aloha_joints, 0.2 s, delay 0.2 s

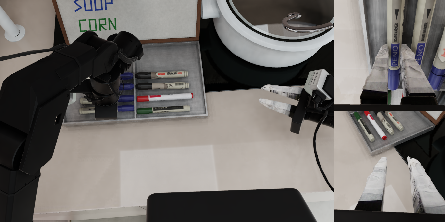R joints 3 98 -28 -44 52 -27, 335 -181 128, 47 82 -33, 87 -49 0, 28. L joints -28 130 -103 61 10 -120, 356 177 23, 0 16 -99, 100 4 0, 15. Camera 99 39 684, 35 -1 -94, -3 -100 0
[-0.487, 2.277, -1.806, 1.064, 0.175, -2.098, 0.15, 0.056, 1.705, -0.487, -0.772, 0.909, -0.475, 0.28]

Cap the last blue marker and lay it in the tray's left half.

[-0.497, 2.286, -1.816, 1.071, 0.179, -2.102, 0.30, 0.055, 1.703, -0.488, -0.771, 0.910, -0.476, 0.29]
